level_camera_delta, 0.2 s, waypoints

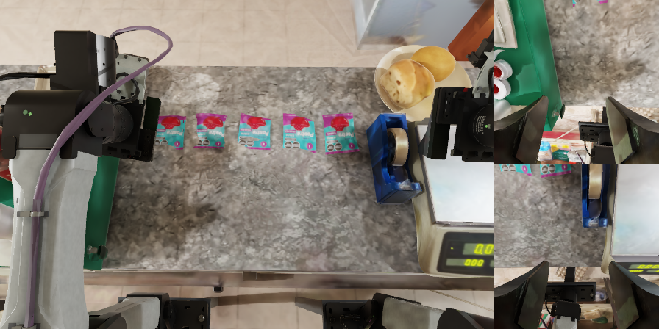R 319 474 216, 0 87 49, 100 2 -4, 66. L -217 513 239, -11 88 45, 98 19 -12, 65. Camera 800, 0 93 36, 100 1 0

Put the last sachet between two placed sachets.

R500500500500500500499 L485464478506491482501
